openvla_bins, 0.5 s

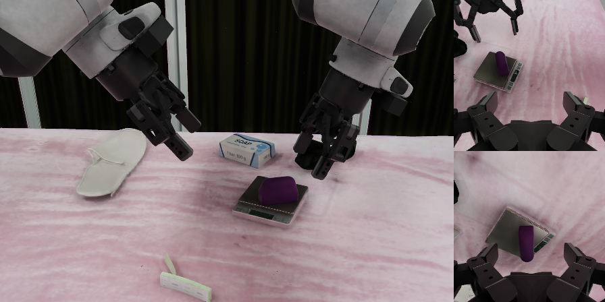R 134 17 826, -40 85 34, 20 44 -87, 85. L -53 -17 730, 64 71 31, -7 45 -89, 85. Camera 485, 0 -89 -46

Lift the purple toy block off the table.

126 129 135 126 125 130 255 128 128 128 128 128 128 255
